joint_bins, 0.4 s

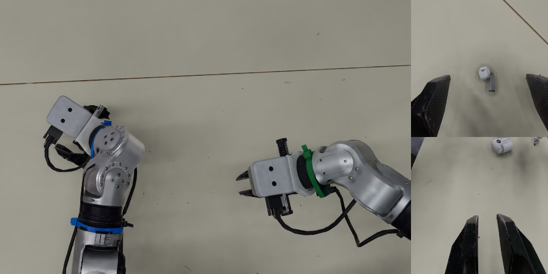R joints -64 -77 59 -23 47 16 51, 239 -49 136, -2 74 -67, 97 17 16, 14. L joints -40 13 -4 13 -60 26 84, 370 240 43, 41 62 -67, 83 -56 -1, 69. Camera 81 17 940, 28 -1 -96, -4 -100 0

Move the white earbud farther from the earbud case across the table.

128 128 128 128 128 128 128 43 129 127 126 142 134 117 116 101
